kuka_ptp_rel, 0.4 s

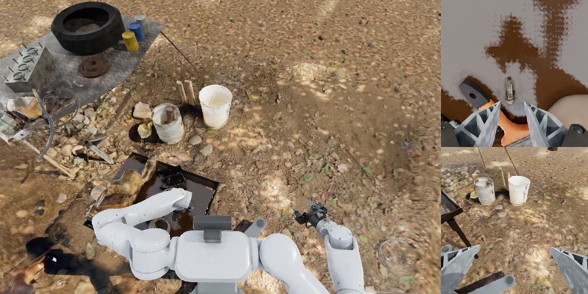R joints 5 50 -32 -120 50 7 33, 247 -406 247, 75 28 -60, 36 -93 1, 82. L joints 54 -36 -12 -112 40 51 -78, 269 232 53, 4 23 -97, -98 18 0, 28. Camera -89 -24 1336, 52 1 -86, 1 -100 0

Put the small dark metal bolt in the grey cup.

L: PTP_REL {A1 -0.10, A2 -1.89, A3 1.04, A4 2.01, A5 1.32, A6 1.23, A7 -0.11}
